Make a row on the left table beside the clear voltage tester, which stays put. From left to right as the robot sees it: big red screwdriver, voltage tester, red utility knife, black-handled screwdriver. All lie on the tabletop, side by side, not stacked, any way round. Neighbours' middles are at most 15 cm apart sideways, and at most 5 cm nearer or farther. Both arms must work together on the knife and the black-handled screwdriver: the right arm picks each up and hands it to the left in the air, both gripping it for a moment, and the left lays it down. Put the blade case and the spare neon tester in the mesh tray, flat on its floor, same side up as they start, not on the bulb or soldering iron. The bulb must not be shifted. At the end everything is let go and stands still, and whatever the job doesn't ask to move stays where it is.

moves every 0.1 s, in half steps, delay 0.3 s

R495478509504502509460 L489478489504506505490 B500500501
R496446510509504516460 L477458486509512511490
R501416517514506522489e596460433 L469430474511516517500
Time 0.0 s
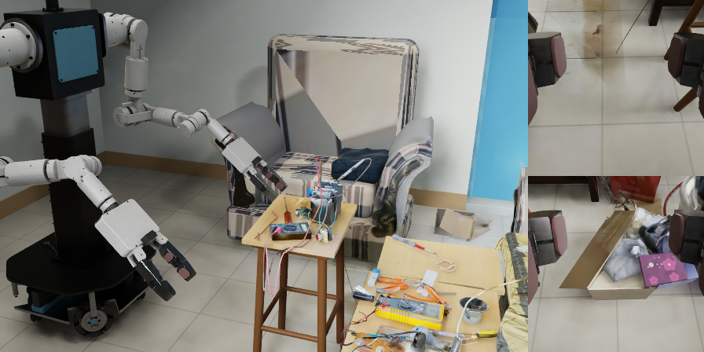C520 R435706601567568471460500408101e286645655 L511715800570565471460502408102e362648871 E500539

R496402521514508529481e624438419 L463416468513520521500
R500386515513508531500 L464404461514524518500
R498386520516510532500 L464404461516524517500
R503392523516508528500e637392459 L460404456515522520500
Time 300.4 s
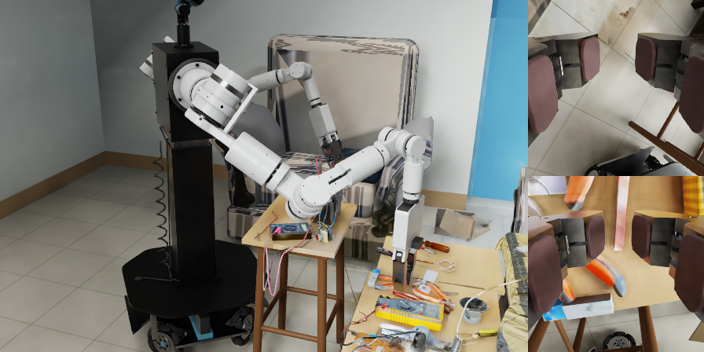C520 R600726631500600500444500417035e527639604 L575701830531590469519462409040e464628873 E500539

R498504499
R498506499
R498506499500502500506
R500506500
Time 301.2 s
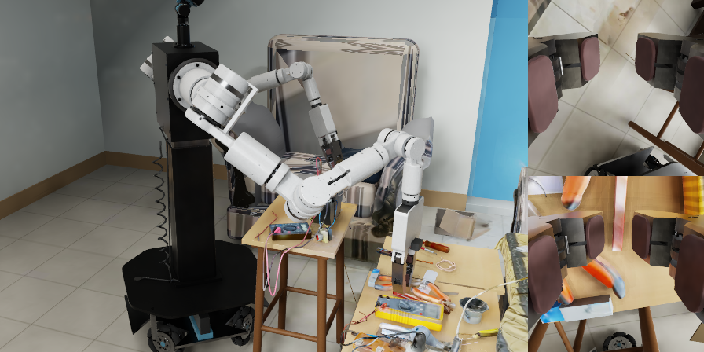C520 R600727631500600500444500417031e526639603 L575701830531590469519462409040e464628873 E500539

R500504500
R500506500
R500506500
R500506500
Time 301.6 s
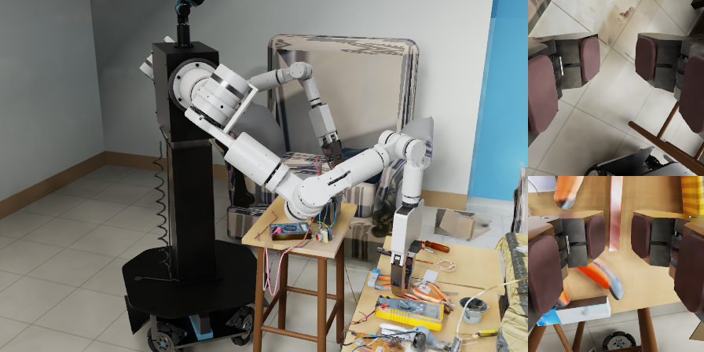C520 R599729630499600500443499418032e526639604 L575701830531590469519462409040e464628873 E500539

R500506500
R500506500
R500504500
R500504500
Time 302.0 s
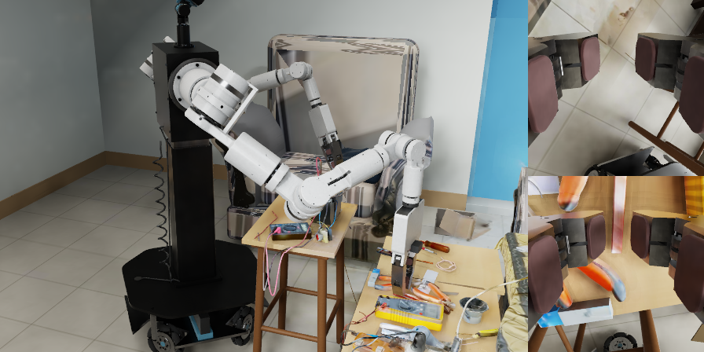C520 R600729631499600500443500418033e526640604 L575701830531590469519462409040e464628873 E500539

R500506500
R501506498
R500506500
R500506500
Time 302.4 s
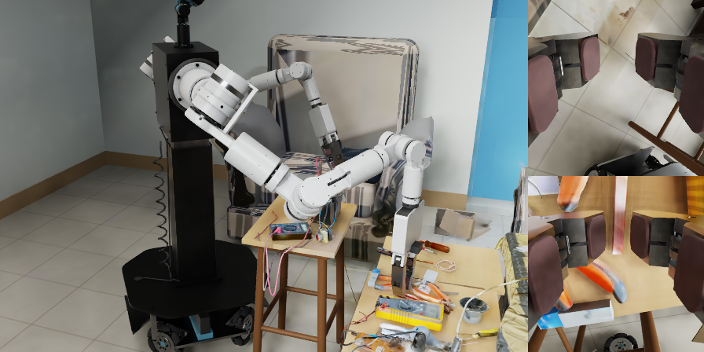C520 R600730631499600500443500418033e526640604 L575701830531590469519462409040e464628873 E500539

R500504500
R500504500
R500506500
R500506500
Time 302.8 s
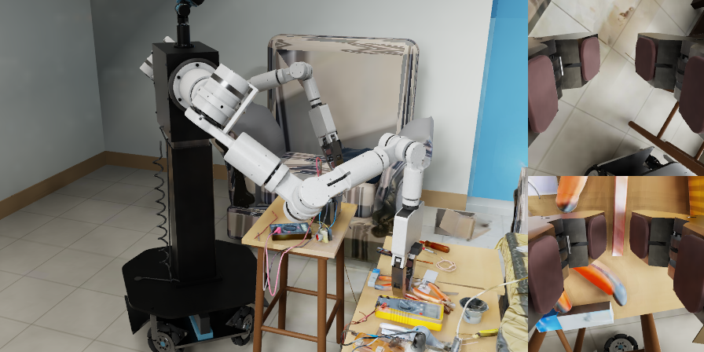C520 R600731631499600500443500418036e526640604 L575701830531590469519462409040e464628873 E500539

R498506499
R501506498
R501504498
R500504500
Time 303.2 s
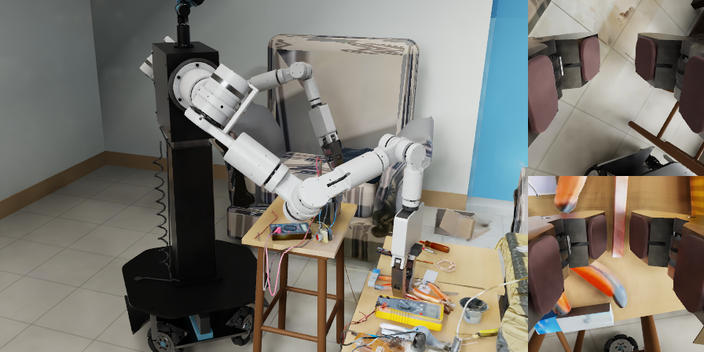C520 R600732631499600500443500418038e526640604 L575701830531590469519462409040e464628873 E500539

hold
R500504500
hold
R500504500
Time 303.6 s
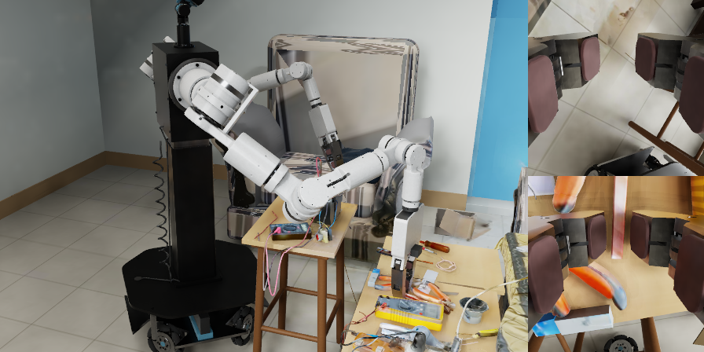C520 R600732631499600500443500418038e526640604 L575701830531590469519462409040e464628873 E500539

hold
R500504500
hold
R500504500
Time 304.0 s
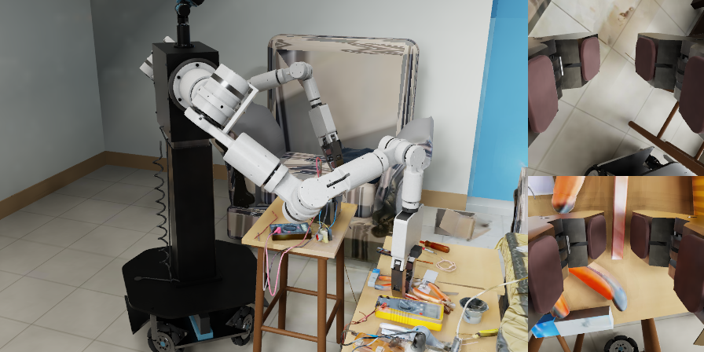C520 R600733631499600500443500418038e525641604 L575701830531590469519462409040e464628873 E500539

hold
R500504500
hold
R498504499
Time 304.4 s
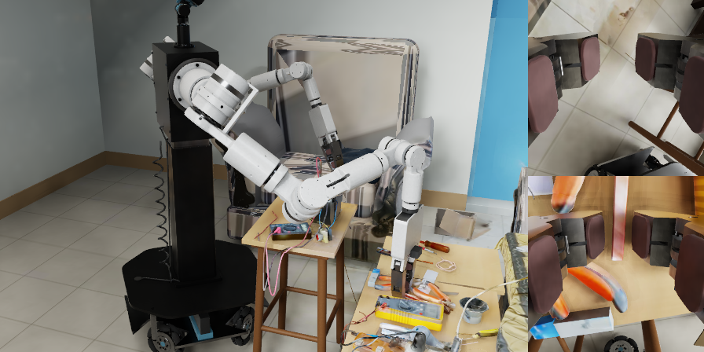C520 R600733631499600500443500418038e525641604 L575701830531590469519462409040e464628873 E500539

R498504499
R500504500
hold
R501504498
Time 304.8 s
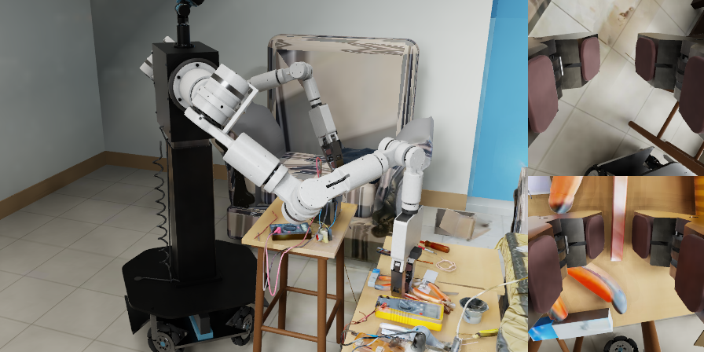C520 R600734631499600500443499418035e525641604 L575701830531590469519462409040e464628873 E500539

R500500500
R500500500
R500500500
R498498499
R498498499
hold
R500500500
R502502501501502498500
hold
R500500500
R500500500
hold
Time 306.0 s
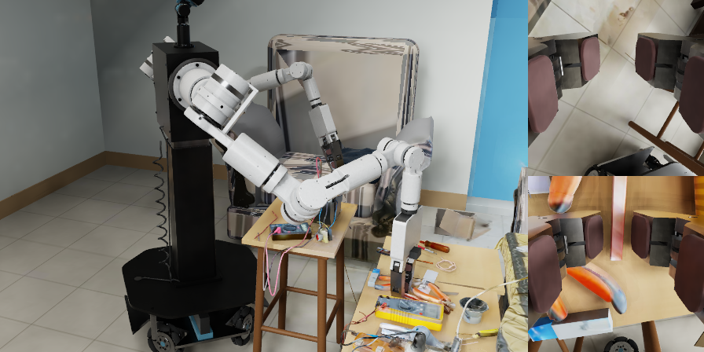C520 R600734631500600500443500418036e525641604 L575701829531590469519462409040e464628873 E500539

hold
R500500500500500500490
R500500500500500500490
hold
hold
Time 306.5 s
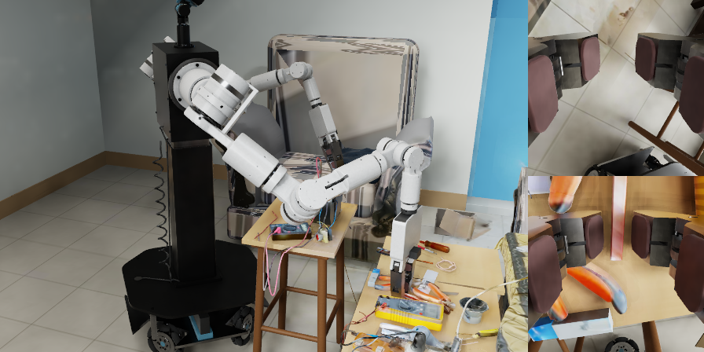C520 R600734631500600500443500418026e524641604 L575701829531590469519462409040e464628873 E500539

hold
hold
hold
hold
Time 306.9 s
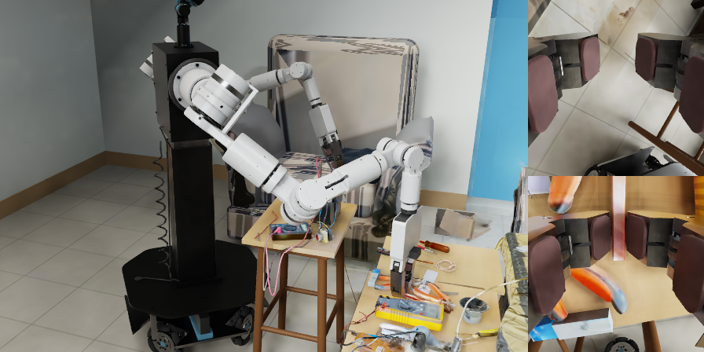C520 R600734631500600500443500418026e524641604 L575701829531590469519462409040e464628873 E500539

hold
hold
hold
hold
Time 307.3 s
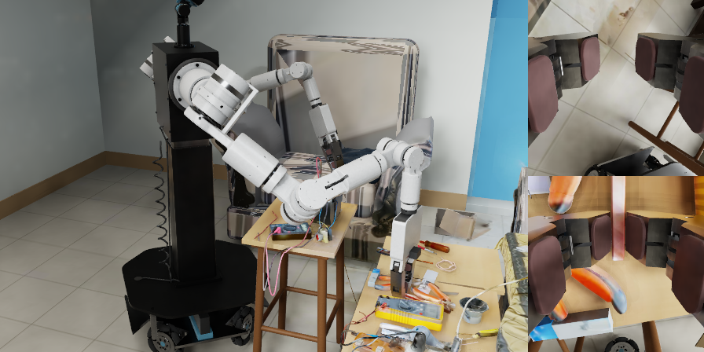C520 R600734631500600500443500418023e524641604 L575701829531590469519462409040e464628873 E500539

hold
hold
hold
hold
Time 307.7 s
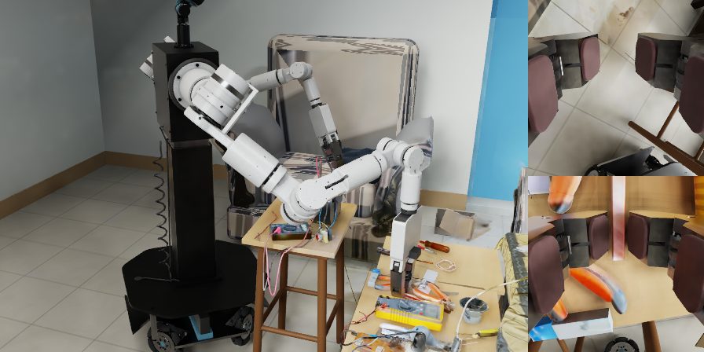C520 R600734631500600500443500418025e524641604 L575701829531590469519462409040e464628873 E500539

hold
hold
hold
hold
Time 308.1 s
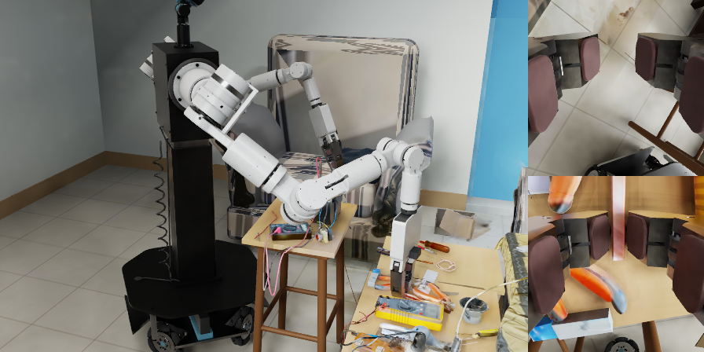C520 R600734631500600500443500418026e524641604 L575701829531590469519462409040e464628873 E500539

hold
hold
R500502500
hold
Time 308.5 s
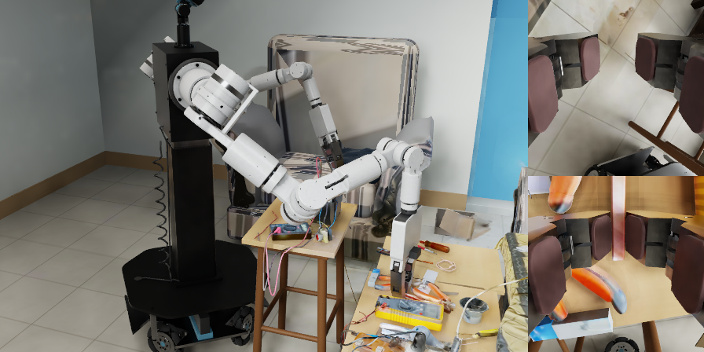C520 R600734631500600500443500418023e524641604 L575701829531590469519462409040e464628873 E500539

R500502500
R500504500
hold
R500502500500500500489
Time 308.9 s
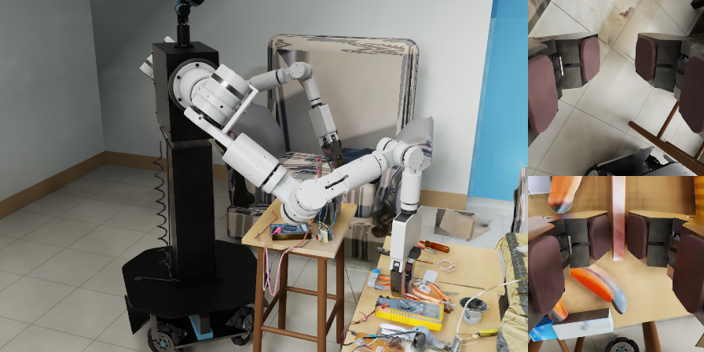C520 R600734631500600500443500418024e524641604 L575701829531590469519462409040e464628873 E500539

R500502500500500500490
hold
R500504500500500500507
R500504500
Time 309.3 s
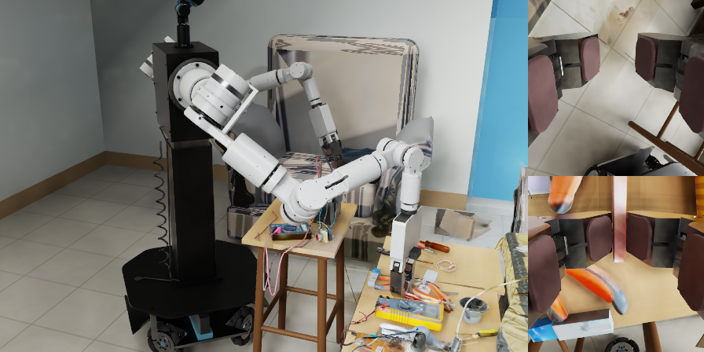C520 R600734631500600500443500418005e524642604 L575701829531590469519462409040e464628873 E500539

R500504500
R500504500500500500506
hold
hold
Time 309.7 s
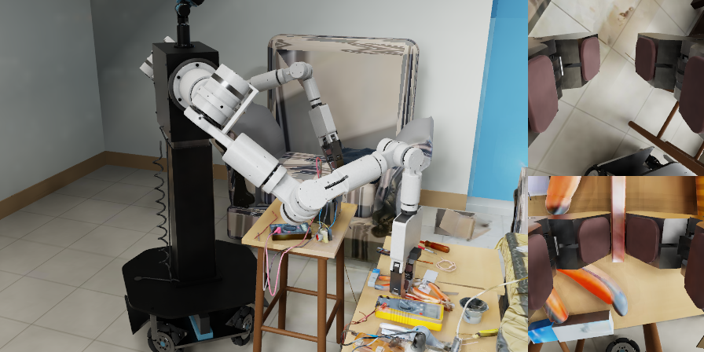C520 R600735631500600500442500418014e524642604 L575701829531590469519462409040e464628873 E500539

R500502500500500500507
hold
hold
R500502500500500500507
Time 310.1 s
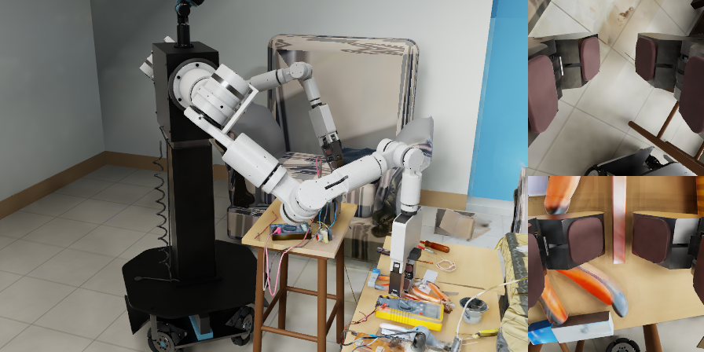C520 R600735631500600500442500418014e524642604 L575701829531590469519462409040e464628873 E500539

hold
hold
R500500500500500500506
hold
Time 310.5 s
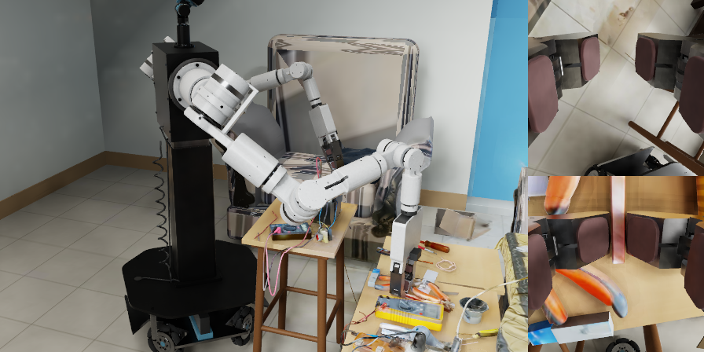C520 R600735631500600500442500418012e524642604 L575701829531590469519462409040e464628873 E500539

hold
R500500500500500500505
hold
hold
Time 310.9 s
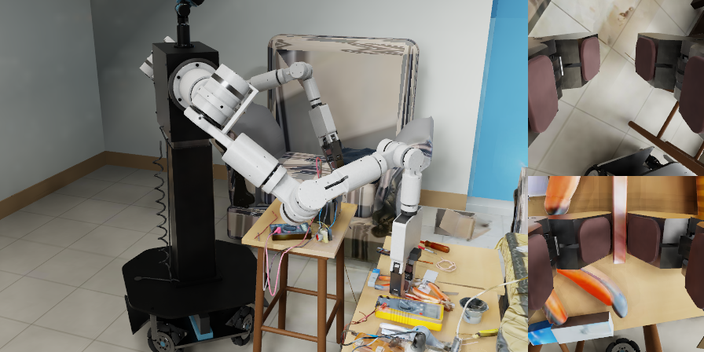C520 R600735631500600500442500418014e524642604 L575701829531590469519462409040e464628873 E500539

R500500500500500500506
hold
hold
hold
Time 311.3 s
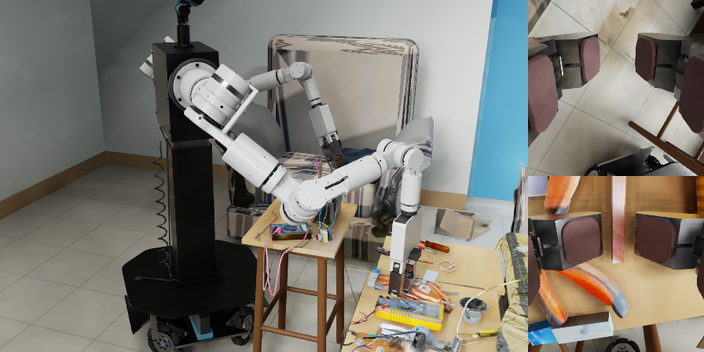C520 R600735631500600500442500418011e524642604 L575701829531590469519462409040e464628873 E500539

hold
hold
hold
hold
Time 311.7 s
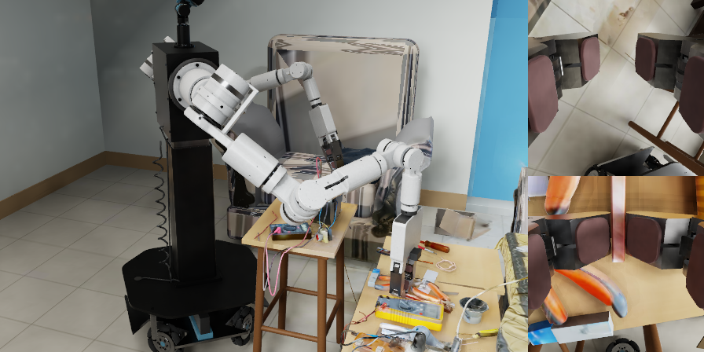C520 R600735631500600500442500418015e524642604 L575701829531590469519462409040e464628873 E500539

R500502500500500500507
hold
hold
R500500500500500500507
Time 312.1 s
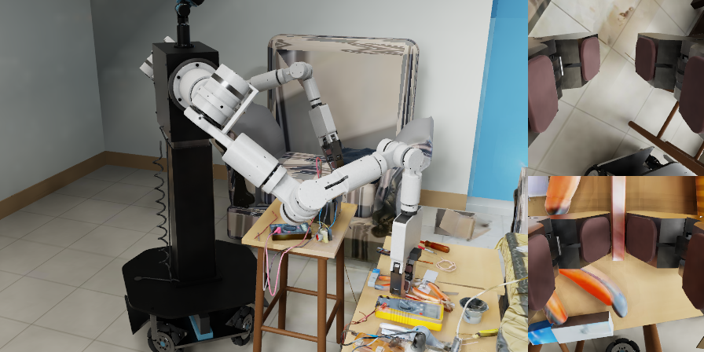C520 R600735631500600500442500418011e524642604 L575701829531590469519462409040e464628873 E500539

hold
hold
R500500500500500500507
hold
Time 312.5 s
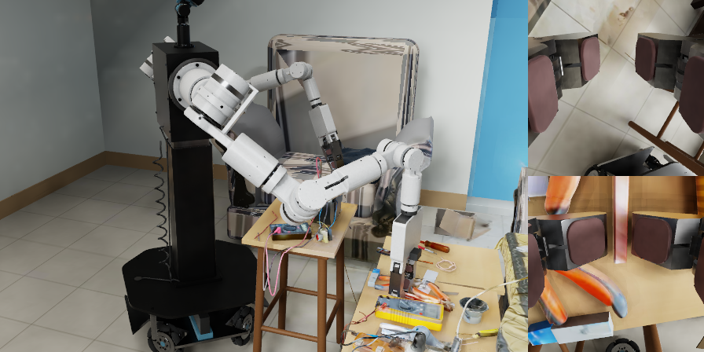C520 R600735631500600500442500418009e524642604 L575701829531590469519462409040e464628873 E500539

hold
R500502500500500500507
hold
hold
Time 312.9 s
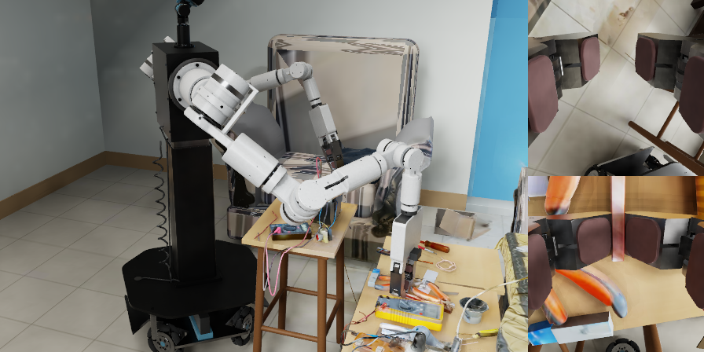C520 R600735631500600500442500418015e524642604 L575701829531590469519462409040e464628873 E500539

R500500500500500500507
hold
hold
hold
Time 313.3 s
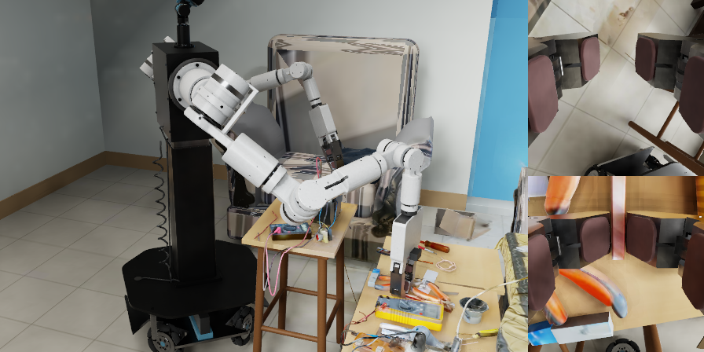C520 R600735631500600500442500418007e524642604 L575701829531590469519462409040e464628873 E500539

hold
R500500500500500500507
hold
hold
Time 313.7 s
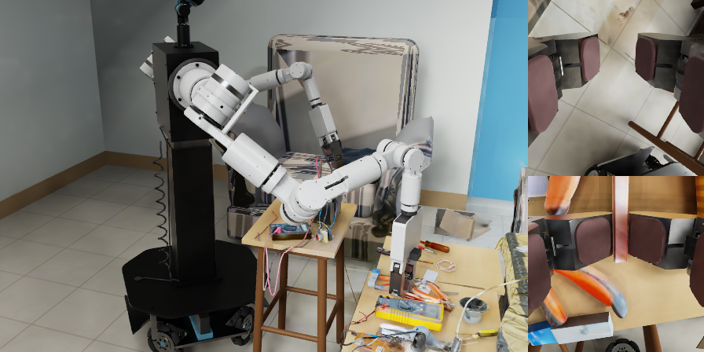C520 R600735630500600500442500418014e524642604 L575701829531590469519462409040e464628873 E500539

R498502499500500500507
hold
hold
R500500500500500500505
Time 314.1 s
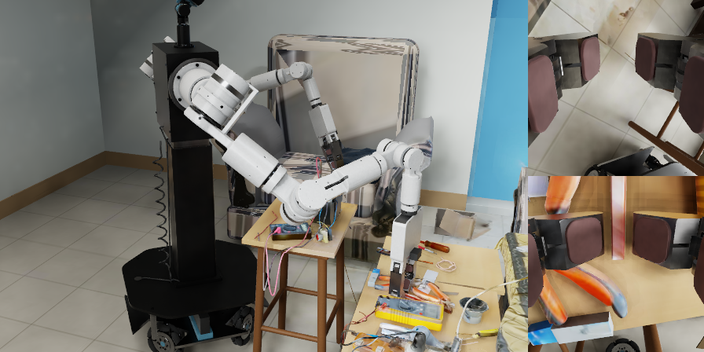C520 R600735630500600500442500418013e524642604 L575701829531590469519462409040e464628873 E500539

hold
hold
R500500500500500500506
hold
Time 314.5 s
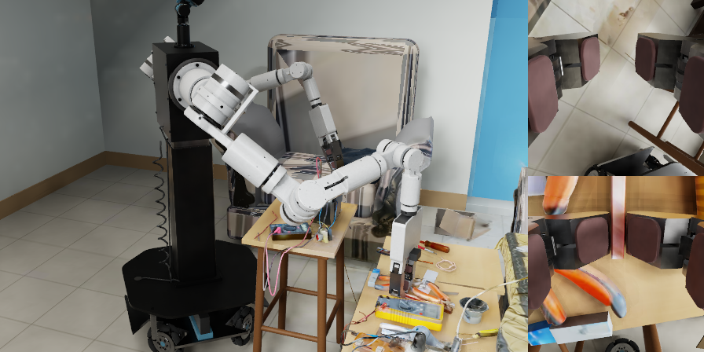C520 R600735630500600500442500418012e524642604 L575701829531590469519462409040e464628873 E500539

hold
R500502500500500500506
hold
hold
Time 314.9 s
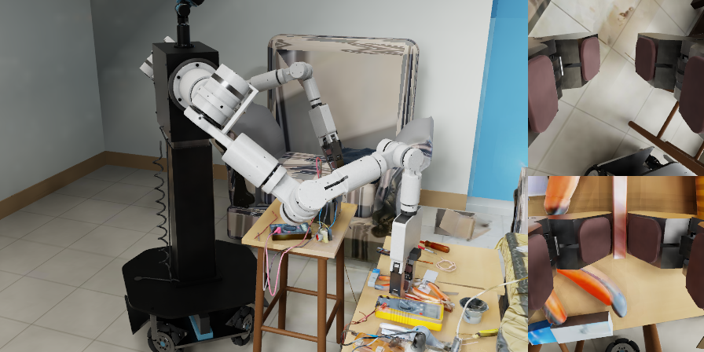C520 R600735631500600500442500418014e524642604 L575701829531590469519462409040e464628873 E500539

R500500500500500500505
hold
hold
R500500500500500500506
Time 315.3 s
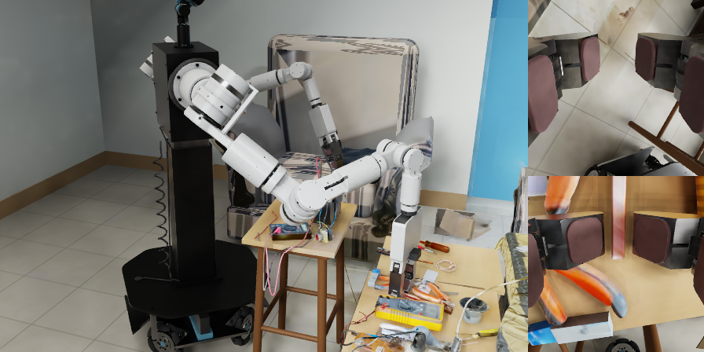C520 R600735631500600500442500418012e524642604 L575701829531590469519462409040e464628873 E500539

hold
hold
R500500500500500500505
hold
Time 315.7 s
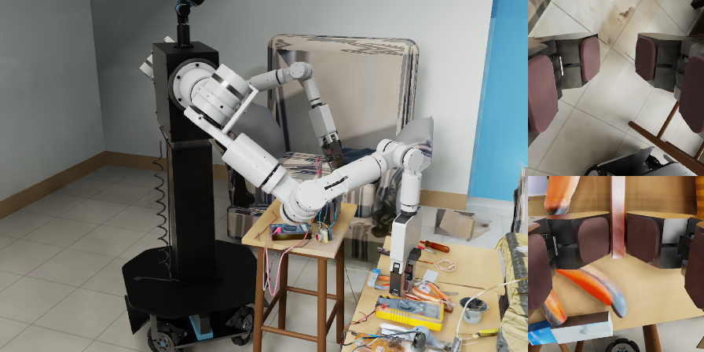C520 R600735631500600500442500418012e524642604 L575701829531590469519462409040e464628873 E500539

hold
R500502500500500500506
hold
hold
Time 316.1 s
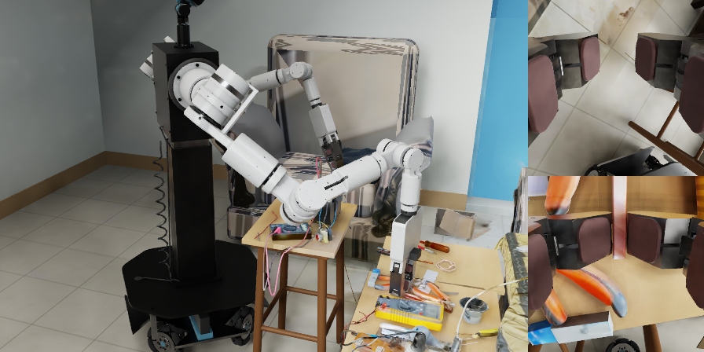C520 R600735631500600500442500418014e524642604 L575701829531590469519462409040e464628873 E500539

R500500500500500500507
hold
hold
R500500500500500500507
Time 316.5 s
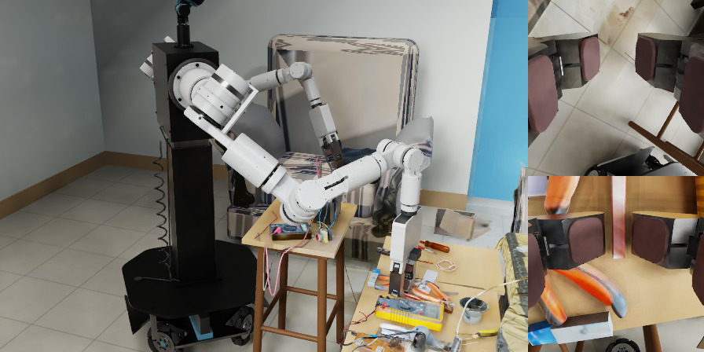C520 R600735631500600500442500418014e524642604 L575701829531590469519462409040e464628873 E500539

hold
hold
R499502502500500500507
hold
